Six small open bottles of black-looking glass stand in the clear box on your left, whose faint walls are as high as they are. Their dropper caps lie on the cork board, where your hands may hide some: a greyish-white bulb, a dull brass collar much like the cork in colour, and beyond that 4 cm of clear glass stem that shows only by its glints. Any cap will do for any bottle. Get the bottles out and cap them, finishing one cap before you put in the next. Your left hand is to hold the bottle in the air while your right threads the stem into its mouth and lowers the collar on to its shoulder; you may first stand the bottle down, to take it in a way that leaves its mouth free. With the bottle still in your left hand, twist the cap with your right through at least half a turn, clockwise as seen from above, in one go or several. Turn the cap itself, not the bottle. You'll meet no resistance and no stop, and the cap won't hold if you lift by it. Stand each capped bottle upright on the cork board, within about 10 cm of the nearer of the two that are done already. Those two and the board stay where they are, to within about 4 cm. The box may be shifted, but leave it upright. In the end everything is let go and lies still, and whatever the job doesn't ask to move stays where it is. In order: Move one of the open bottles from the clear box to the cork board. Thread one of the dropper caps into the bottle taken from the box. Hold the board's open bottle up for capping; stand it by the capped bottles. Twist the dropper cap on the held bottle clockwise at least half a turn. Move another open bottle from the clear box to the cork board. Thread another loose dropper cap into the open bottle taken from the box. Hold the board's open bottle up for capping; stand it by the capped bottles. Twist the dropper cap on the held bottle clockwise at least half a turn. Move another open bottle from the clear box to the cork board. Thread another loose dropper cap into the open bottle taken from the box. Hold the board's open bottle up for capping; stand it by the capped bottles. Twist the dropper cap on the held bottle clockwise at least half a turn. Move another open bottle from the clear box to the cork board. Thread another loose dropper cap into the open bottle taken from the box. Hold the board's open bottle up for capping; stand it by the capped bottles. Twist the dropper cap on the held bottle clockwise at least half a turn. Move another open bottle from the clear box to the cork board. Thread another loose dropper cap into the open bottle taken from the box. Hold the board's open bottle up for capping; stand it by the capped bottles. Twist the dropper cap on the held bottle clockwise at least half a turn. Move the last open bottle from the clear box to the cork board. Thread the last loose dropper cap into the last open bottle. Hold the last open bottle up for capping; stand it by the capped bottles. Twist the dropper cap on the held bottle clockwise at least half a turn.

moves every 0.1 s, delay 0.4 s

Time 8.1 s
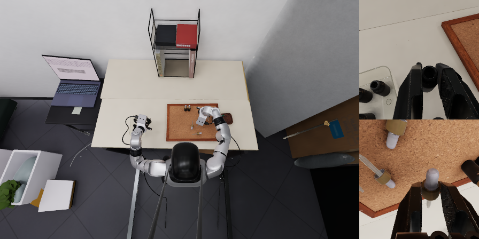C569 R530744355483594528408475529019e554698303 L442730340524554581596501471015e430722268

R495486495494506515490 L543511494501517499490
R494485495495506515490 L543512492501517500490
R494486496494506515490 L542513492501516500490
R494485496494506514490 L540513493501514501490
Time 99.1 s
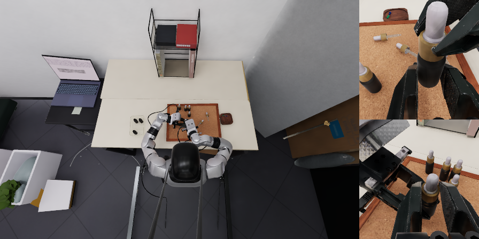C569 R500724336466536587593498537019e560717290 L504736332593537493492501400022e444716293

R500503498
R500503498
R500503499
R500502499
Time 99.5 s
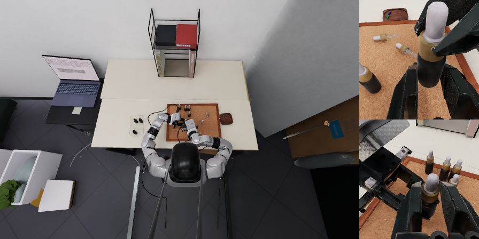C569 R500724335466535587593498537019e560717290 L504736332593537493492501400022e444716293

R500502499
hold
R500501499499500500523
R500502499499500500523
R500501499499500500516
R500495500 L499503500
R504494492 L499503500
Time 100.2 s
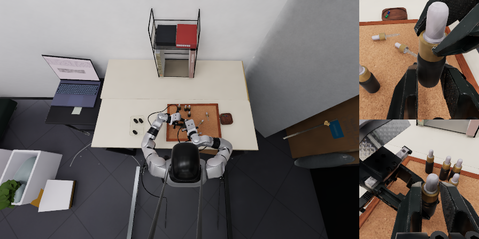C569 R500724335466535587593497537022e561717290 L504736332593537493492500400022e444716293

R507493485 L498503501499498500490
R508493479501499501500 L495506507499493500490
R508493477501497500500 L492507513499489500490
R508495483500495498517 L489509520499483500490
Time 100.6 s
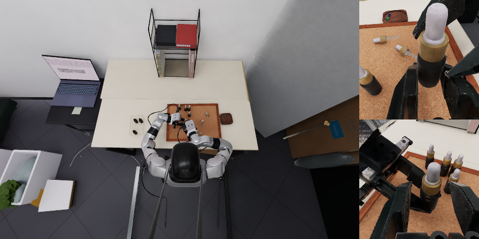C569 R501726334467538586593497537040e561717289 L505735332593536493491502400022e444716293

R506498489499493497517 L487510525499479500490
R504500494497491496509 L485511528499477500490
R504502496497490496500 L485510528500477500490
R504502498497490496500 L485511528500476500490
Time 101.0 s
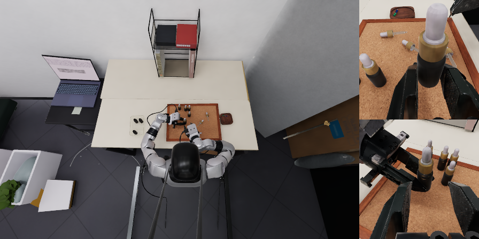C569 R504725328466538586592496538044e564717287 L503737335593537501501501400022e444717292

R503502498497490496500 L485512528499476500490
R503503498497491496500 L490512527499479500490
R505503500497491495500 L493514526499482501490
R505502500498491495500 L501519523499487501490
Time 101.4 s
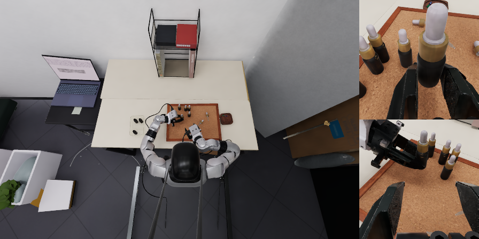C569 R507726325460543581588492547057e570712285 L498741345589537526528500404022e443719290

R506502501498491495500 L509522521500492502490
R505502501498491495500 L513522517501497502490
R506502501498492495500 L512524512500499503490
R506502502498492495500 L508523506500500503490
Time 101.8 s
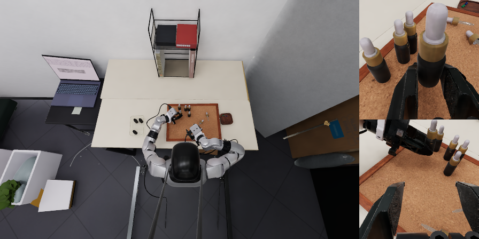C569 R508727324454549574581489558057e574707283 L496745354581537546550498414022e446721290

R507502503498492495500 L505520503500501503490
R507502503499492494500 L502514500501501503490
R507502503499492494500 L502510499501501503490
R507501503499492494500 L502506498501502503514
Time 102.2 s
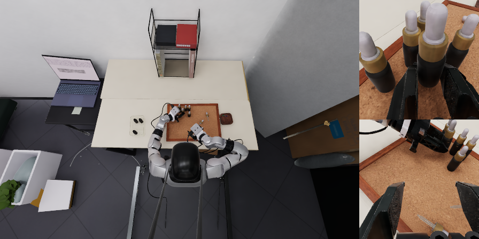C569 R510729323449555566572487568057e576702281 L501751360578536551556497417022e453722293

R508501503498492495500 L502506497500502503512
R508502504499492495500 L501503496500502502509
R508502504499492494500e500498500 L500501495500502502500
R508502504499492494500 L494498490500502502500
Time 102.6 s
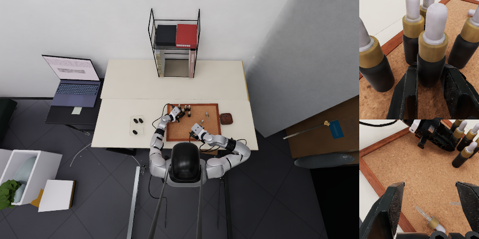C569 R512731322445561557563485576057e577699280 L501754361577536552556498417022e456721295

R509501504499492494500 L488495486500502502500
R508501505499492494500 L486485484
R508503504499492494500 L486477484
R507505503499492494500 L482475485499499500500
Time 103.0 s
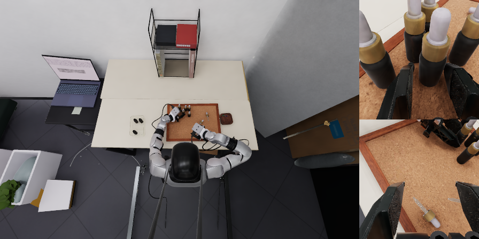C569 R514733321443567548553485584057e578697280 L500754361577537552556499417032e455722294

R507505503499492494500 L479477486499496500500
R506504504499492494500 L473481488498491500500
R506505504498492494500 L469484490498488500500
R505505504498492494500 L466486492498486501533
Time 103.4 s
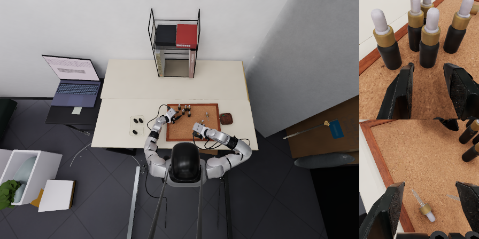C569 R516735321443572539541484590057e578696281 L492750356576539552556500417032e446723289

R505506504499492494500 L464486493498485501533
R505506503499492495500 L463487494498485501520
R505505503499492495500 L462487494497484501500
R505504504499492495500 L461488493497484501500
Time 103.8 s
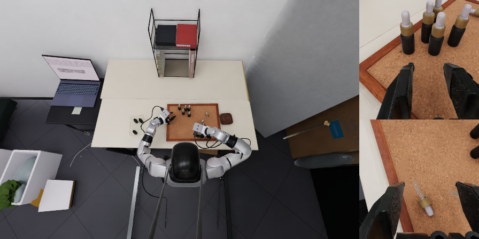C569 R518737320445578530530485594057e577695282 L481744353569541560566499425038e437721282

R505505504499492494500 L461488493497484501500
R505505504498492494500 L460491493498484501500
R505505503498491494500 L459493493498484501500
R505505503499491494500 L457498493498484502500
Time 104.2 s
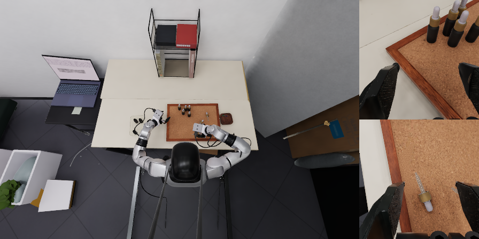C569 R519740320447582521519487597057e576694284 L468739351556544570579498438064e431719276

R505505503499492495500 L456500493497484502500
R505505504499492495500 L456503493497484502500
R505504504499492495500 L455504493497483502500
R505504504499491494500 L454505492497483502500
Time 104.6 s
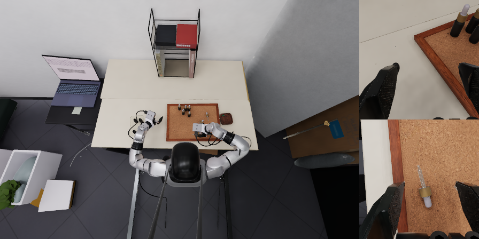C569 R521742319451587512507490599057e574694286 L454736349541547578589497455064e428718271

R504504504499492495500 L456505492497484502500
R503502504500494496500 L467504494498488502500
R503501504500496497500 L472504495498490502500
R503500504500496497500 L474505495497491502500
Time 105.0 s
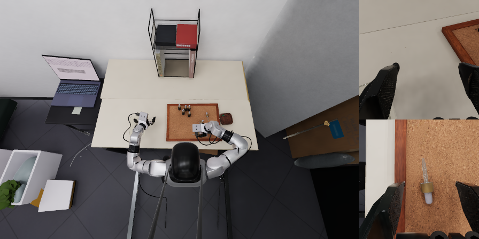C569 R522745319456590504496494600057e573694288 L440737347526549583596498472064e426717267

R502500504500496498500 L475506494497491502500
R502499505501497498500 L478505494497492502500
R501498505501497499500 L482505494498494502500
R501498505 L485505495498495501500
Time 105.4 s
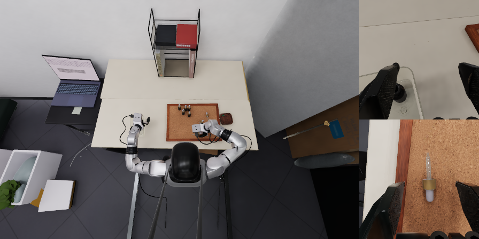C569 R524747319460592498488497599057e572694290 L430737346514551585599498485064e426716265

R501498505502498499500 L485504495498495501500
R500498504 L485504496498495502500
R501498504501498499500 L485504496498495502500
R500498504 L486504495498495502500
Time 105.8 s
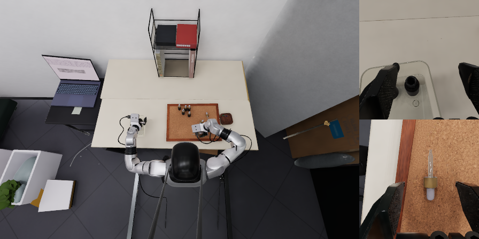C569 R524748318463593495484499599057e571694291 L425738345508552585600499492064e425716264

R500497505 L488504496498496502500
R500496505 L491504496498497502500
R500496505 L493504496498498502500
R500496505 L494503497
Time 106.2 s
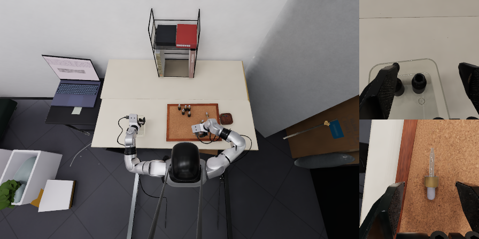C569 R525748318464593494481499598057e571694291 L422738345504552585600499496064e425716264

R500497504 L494503497
R500498503 L494503497
R500498502 L495503497
L497502498
